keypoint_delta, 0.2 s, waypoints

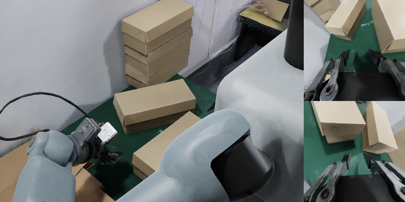R 197 836 882, -72 69 7, -37 -47 80, 40. L -106 821 736, 38 66 65, 68 29 -68, 58. Camera 888, 0 66 75, 100 0 0

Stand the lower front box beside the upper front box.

R495498522497500513506500517 L466501560514504478519504496
